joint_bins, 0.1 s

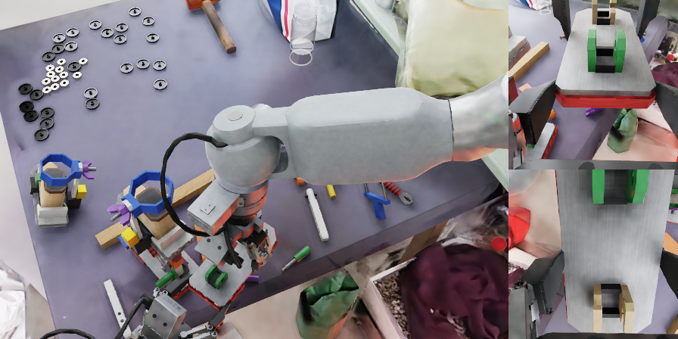R joints 33 57 -77 93 17 -28 -71, 455 -75 192, -4 8 -100, 88 48 0, 76. L joints 56 -44 7 -115 -31 15 19, 419 -9 189, 46 -82 -34, -87 -49 0, 80. Camera 107 52 1030, 50 -23 -84, -42 -91 0

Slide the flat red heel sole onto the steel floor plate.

128 128 128 128 128 128 128 160 127 127 129 129 128 129 128 170
